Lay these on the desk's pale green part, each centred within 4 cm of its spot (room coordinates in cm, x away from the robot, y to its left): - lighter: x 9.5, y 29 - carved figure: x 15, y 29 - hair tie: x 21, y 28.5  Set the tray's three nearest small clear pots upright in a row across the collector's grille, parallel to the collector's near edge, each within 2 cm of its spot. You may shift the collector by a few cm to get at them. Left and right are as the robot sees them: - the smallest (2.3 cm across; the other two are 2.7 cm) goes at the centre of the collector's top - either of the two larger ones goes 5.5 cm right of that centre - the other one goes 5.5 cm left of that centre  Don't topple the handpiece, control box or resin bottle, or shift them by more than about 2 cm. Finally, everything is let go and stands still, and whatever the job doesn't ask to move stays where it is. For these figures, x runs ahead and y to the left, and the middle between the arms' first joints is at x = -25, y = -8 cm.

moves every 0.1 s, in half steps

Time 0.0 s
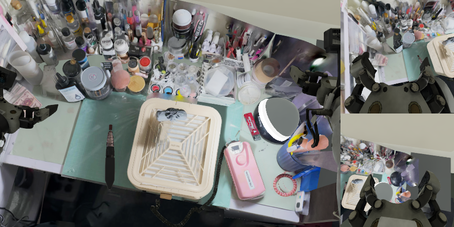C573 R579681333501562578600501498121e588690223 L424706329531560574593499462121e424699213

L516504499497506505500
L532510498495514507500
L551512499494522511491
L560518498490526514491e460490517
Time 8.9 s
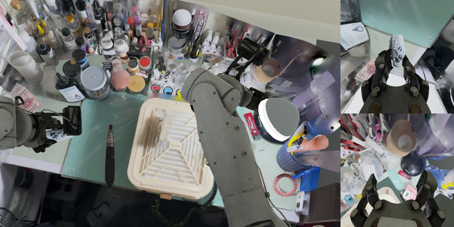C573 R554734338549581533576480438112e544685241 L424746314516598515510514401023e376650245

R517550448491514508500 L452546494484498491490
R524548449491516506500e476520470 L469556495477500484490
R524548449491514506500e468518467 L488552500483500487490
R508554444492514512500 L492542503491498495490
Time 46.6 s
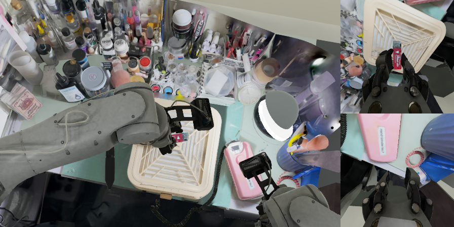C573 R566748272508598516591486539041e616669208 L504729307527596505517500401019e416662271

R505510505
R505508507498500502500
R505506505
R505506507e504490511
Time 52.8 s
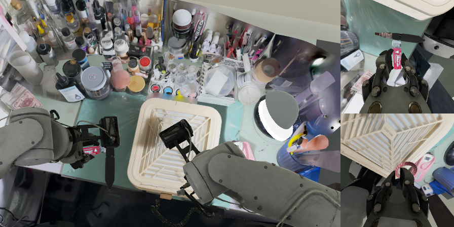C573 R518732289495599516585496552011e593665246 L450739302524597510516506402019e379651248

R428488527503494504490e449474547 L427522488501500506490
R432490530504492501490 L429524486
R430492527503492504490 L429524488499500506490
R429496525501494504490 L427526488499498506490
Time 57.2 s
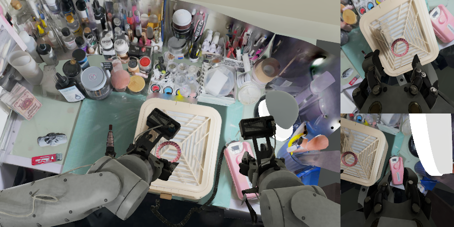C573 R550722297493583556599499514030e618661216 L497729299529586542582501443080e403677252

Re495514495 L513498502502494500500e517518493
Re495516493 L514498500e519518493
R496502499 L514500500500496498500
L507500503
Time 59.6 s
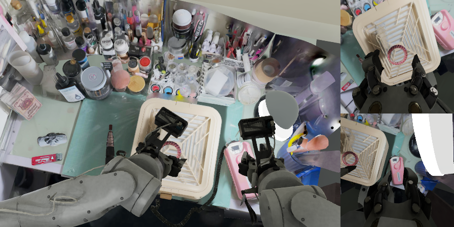C573 R550722297493583555599499514030e618662215 L501735301528585544584501446080e409684248

L502512498e505512485
L502512498
L500514498
L500512498
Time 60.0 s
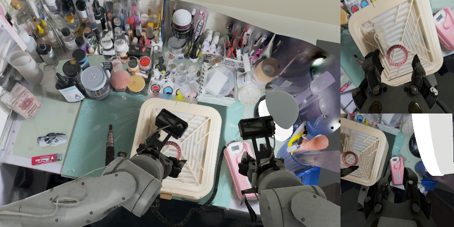C573 R550722297493583555599499514030e618662215 L502738301528585544584500446080e410685246

L500508498
L500508500
L502508498
L502508498
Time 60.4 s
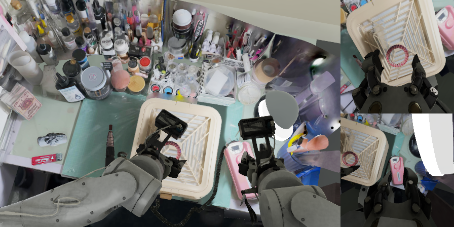C573 R550722297493583555599499514030e618662215 L501739301528585544584501446080e410686245

L502508498
L499510496e504510487
L500500500500500500500
L500500500
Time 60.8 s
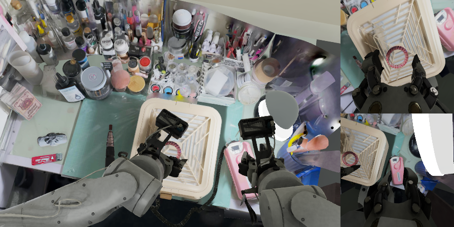C573 R550722297493583555599499514030e618662215 L502739302528585545584501446081e411687244

hold
hold
L500500498500502500460
L500500498500502500460
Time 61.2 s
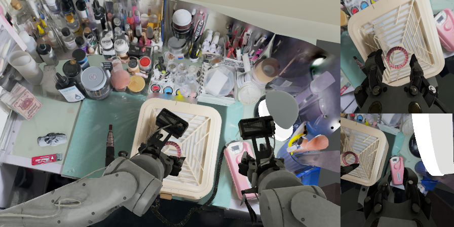C573 R550722297493583555599499514030e618662215 L502738302529584545584500446062e411687244

L500502498500500500472
L497504496500500502485
L497486494500500502485
L496468490498500500485
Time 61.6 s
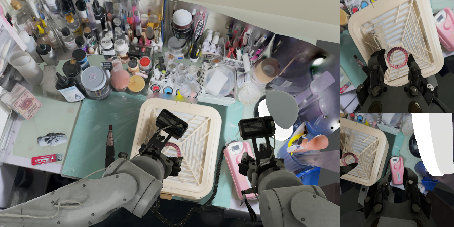C573 R550722297493583555599499514030e618662215 L502737301528585545584501446056e410686245

L494448489
L488438488
L493460493
L496484501
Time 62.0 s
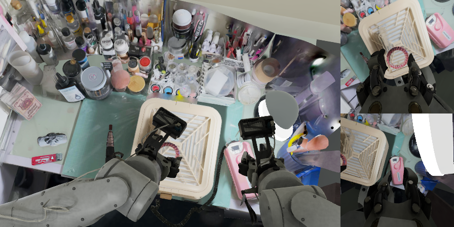C573 R550722297493583555599499514030e618662216 L501728299529585545584500446056e408684247

hold
hold
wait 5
R490504514 L485504507
R480508528498498500500 L470506511502498500490
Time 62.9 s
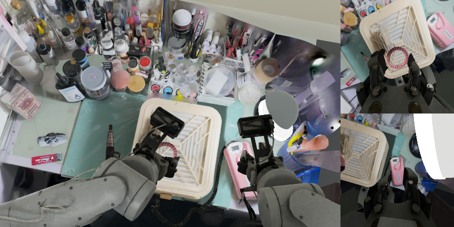C573 R549723298493583555599499514030e616663217 L498729300528585545584501446056e406684246

R467510544496494501500 L451510521502494500490
R461510554494494501500 L443512522502492500490
R457510558496496503500 L436512527502492500490
R455512559496496503500e449532547 L437512525502492500490
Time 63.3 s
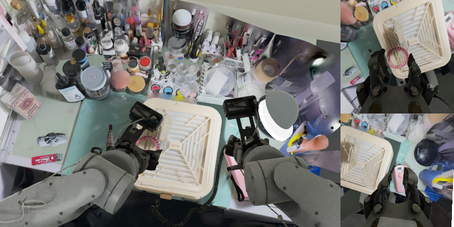C573 R542725309491585552598500517030e610667227 L487731305526584547587501450056e399681242

R455516557496498501506e445534546 L436514527502492500490
R453516557494500503506 L437514525502494500490
R453516555494502501505 L433516526502492500490
R455512559496506501500 L435516525502492500490e474494470
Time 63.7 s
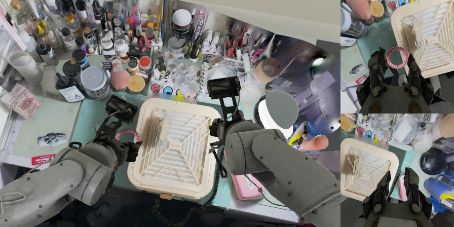C573 R534729320491587549599502516036e598672237 L475733310525583550589501454056e392679237

R453514557496506501500 L435518525502492502490e479496471
R453518555496508501500 L436518527502490500490
R455518555496512501500e421518538 L436518527502492500490
R453518555496514499500e415516535 L433518526502492502490
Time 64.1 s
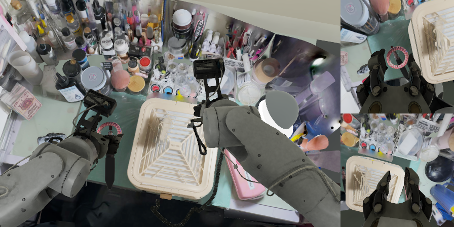C573 R526733331495588547600501509037e584673245 L462736315522582552591501459056e387677232

R450520551496516501505 L435520525502492502490
R450520551496518501505 L435520525502492500490
R453518555496522501506 L435522525502492500490
R453520555496524499500 L435522525502492502490
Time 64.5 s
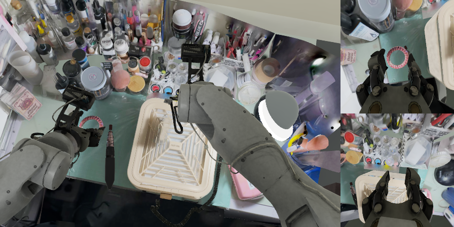C573 R518738342502590544600501494043e566673252 L450740320519581555593502464056e384674229

R457516544498520498500 L437524525502492502490
R461512533498518500500 L436522527504492501490e495502483
R479506518498510500500 L435522525504492501490e497502484
R489500504 L437524525502492500490
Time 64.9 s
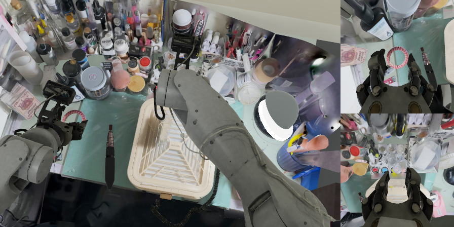C573 R513740347507590543599500484044e551669255 L438744326516580558595503469056e383674227

L439526523500494500490
L435526525500492502490
Re495508495 L447540513490494500490
Re495510495 L460552503482496499490
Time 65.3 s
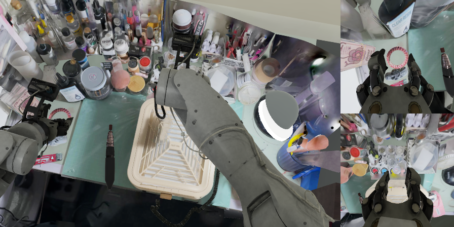C573 R513739348508590543599499484044e550670255 L426752329514583554596502472056e383674228

R493502497 L478546502486496500490
L494538501492498499490
L502522500496500499515
L500508500498500500515
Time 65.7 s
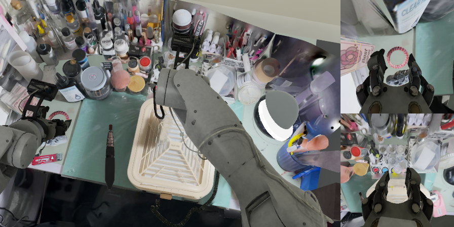C573 R513740348507590543599500484044e550670255 L424757329513586550596501473063e385675230

L502502500500500500512
hold
hold
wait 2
L507478503506502499500
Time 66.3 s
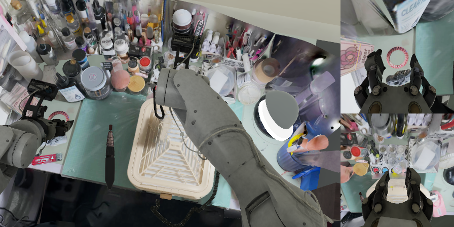C573 R513740348507590543599500484044e550670255 L425757329513585550596501473070e385675229

L509454505514502500500
L519442505516502501500e488494480
L535446500513504502500e495500483
L552454493504506499500
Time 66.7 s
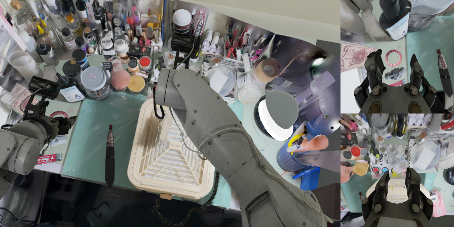C573 R513740348507590543599500484044e550670255 L430747329514581557596504471070e383674227

L555458490498508498500
L558458494496510501500
L558458496494512501500
L560458498494514499500
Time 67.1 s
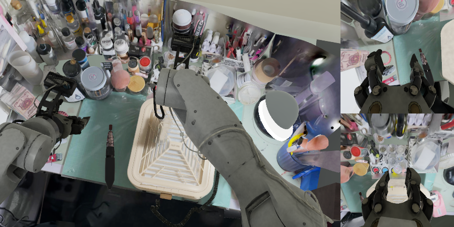C573 R513740348507590543599500484044e550670255 L441739327517583553593503465070e384674230

L559456500496514499500
L559456500496514501500
Re495508495 L555458501496514501500
Re495510493 L535472502498508500500
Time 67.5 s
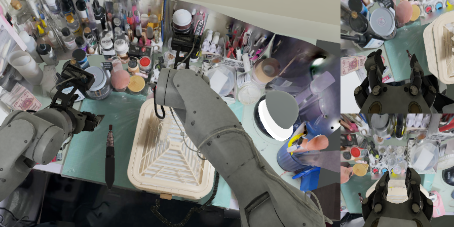C573 R513739348507590543599500484044e549671254 L451731327522585549590502456070e387674236

R497502496 L529476501498508500500
L528478499496508501500
L531476503498508498500e517508515
L525482502498506498500e514508512
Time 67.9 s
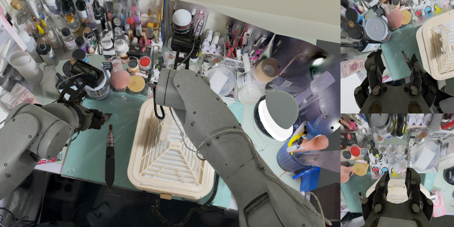C573 R513740347507590543599500484044e549671254 L457728327524586545588501452070e389675239

L514488502
L511488502500504500500
L512490500
L514490500498504500500
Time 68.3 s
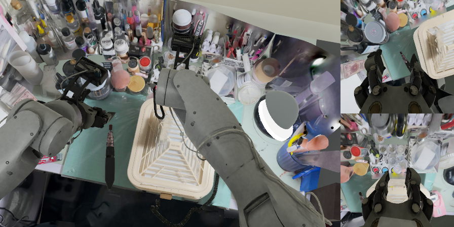C573 R513740348507590543599500484044e549671254 L459725327525586545587501450070e390675240

L514490500
L513490502500504500500
L510492500
L506496499
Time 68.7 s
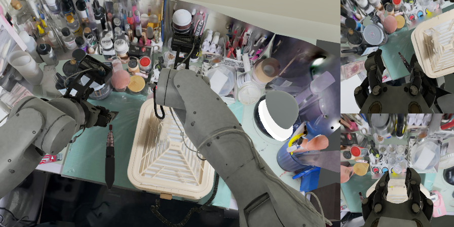C573 R513740348507590543599500484044e549671254 L461724327526586544586501448070e391675242

L504498499
hold
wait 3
R498506500
R498512498
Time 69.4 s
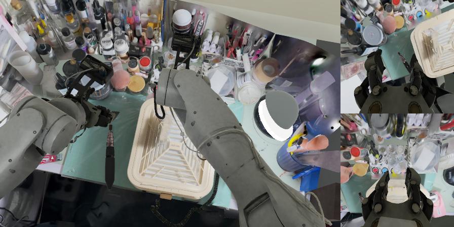C573 R513740348507590543599500484044e549671254 L461724327526586544586501448070e391675242

R497514496
R495514495
R495514497498498502500
R495516497
